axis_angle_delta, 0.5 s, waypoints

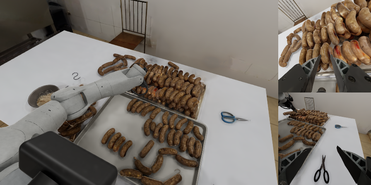R 262 -405 184, 77 30 -57, 38 -92 2, 82. L 673 191 113, 60 19 -78, -14 -93 -34, 33. Camera 76 -101 787, 58 28 -77, 44 -90 0

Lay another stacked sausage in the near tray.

left position: 2.3 1.5 -3.8; rotation: 0.02 0.01 -1.00 0.3; gripper: 3.3
